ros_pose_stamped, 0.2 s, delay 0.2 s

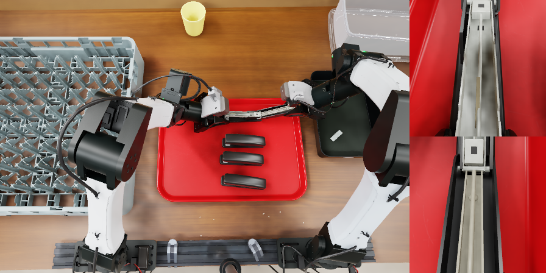R 374 -211 52, -2 59 -81, 100 3 0, 26. L 370 -35 16, 2 -87 -49, -100 -2 1, 29. Camera 64 30 785, 31 0 -95, -2 -100 0
right_pose: {position: {x: 0.3741, y: -0.2105, z: 0.0522}, orientation: {x: -0.662, y: -0.682, z: -0.216, w: 0.224}}
right_gripper: {position: 0.0261}
left_pose: {position: {x: 0.3704, y: -0.0346, z: 0.0160}, orientation: {x: 0.619, y: -0.600, z: 0.360, w: 0.357}}
left_gripper: {position: 0.0288}

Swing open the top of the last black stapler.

right_pose: {position: {x: 0.3706, y: -0.2167, z: 0.0360}, orientation: {x: -0.665, y: -0.681, z: -0.206, w: 0.226}}
right_gripper: {position: 0.0437}
left_pose: {position: {x: 0.3655, y: -0.0362, z: 0.0150}, orientation: {x: 0.615, y: -0.602, z: 0.361, w: 0.360}}
left_gripper: {position: 0.0000}
